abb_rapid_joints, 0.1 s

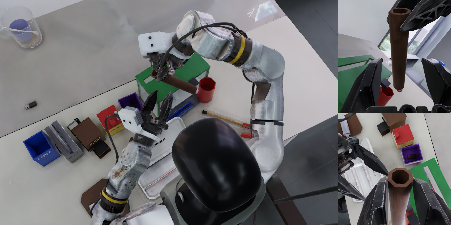R joints -113 -55 62 10 47 73 73, 297 -45 282, 10 49 -87, 96 -29 -6, 24. L joints -21 32 -25 -45 -78 19 18, 258 -30 248, 62 -77 15, -69 -46 56, 44. Camera -51 124 968, 34 -19 -92, -49 -87 0
T_ROB_R: MoveAbsJ [-112.6,-54.6,61.7,10.1,47.0,73.3,73.3], vmax, fine, tool0;
T_ROB_R: g_MoveTo 24.2;
T_ROB_L: MoveAbsJ [-20.7,32.5,-25.3,-44.8,-77.7,19.2,18.4], vmax, fine, tool0;
T_ROB_L: g_MoveTo 43.6;

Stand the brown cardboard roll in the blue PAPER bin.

T_ROB_R: MoveAbsJ [-113.2,-54.6,61.6,10.1,46.9,73.7,72.6], vmax, fine, tool0;
T_ROB_R: g_MoveTo 0.0;
T_ROB_L: g_MoveTo 44.1;
